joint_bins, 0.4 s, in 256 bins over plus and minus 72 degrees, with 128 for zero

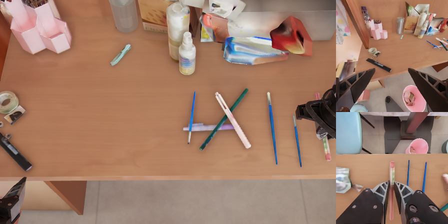R joints 24 -55 -60 -81 -21 -45 27, 464 -265 33, -1 0 -100, 2 100 0, 8. L joints 115 -81 -125 -134 9 50 -54, 352 307 99, 78 -21 -59, -26 -97 -1, 80. Camera 153 1 703, 47 4 -88, 1 -100 -4

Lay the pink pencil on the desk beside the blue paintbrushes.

125 128 128 130 126 129 126 11 128 128 128 128 128 128 128 255
